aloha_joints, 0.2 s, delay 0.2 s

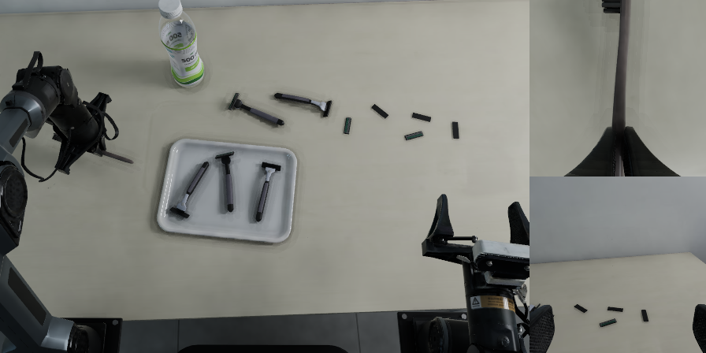R joints -7 2 -1 -2 14 3, 184 -327 217, 98 -13 -12, -13 -99 -1, 100. L joints 3 117 -75 -2 56 -65, 370 314 47, -2 0 -100, 93 -37 -2, 8. Camera -6 -13 863, 36 0 -93, -2 -100 -1
[0.047, 2.050, -1.311, -0.027, 0.972, -1.141, 0.08, -0.121, 0.030, -0.025, -0.033, 0.245, 0.051, 1.00]

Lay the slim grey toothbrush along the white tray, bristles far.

[-0.134, 1.900, -1.081, -0.017, 0.874, -0.492, 0.00, -0.121, 0.030, -0.025, -0.033, 0.245, 0.051, 1.00]
